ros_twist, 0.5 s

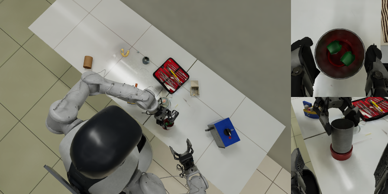R 268 -263 158, 47 88 -10, 88 -47 0, 104. L 327 -154 100, 0 -78 -63, -99 -8 10, 67. Camera 172 -92 1348, 15 12 -98, 64 -77 0

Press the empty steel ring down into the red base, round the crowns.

right_twist: {linear: {x: 0.000, y: 0.000, z: 0.000}, angular: {x: 0.00, y: 0.00, z: 0.00}}
right_gripper: {position: 0.105}
left_twist: {linear: {x: 0.006, y: 0.010, z: -0.012}, angular: {x: 0.00, y: 0.00, z: 0.00}}
left_gripper: {position: 0.026}
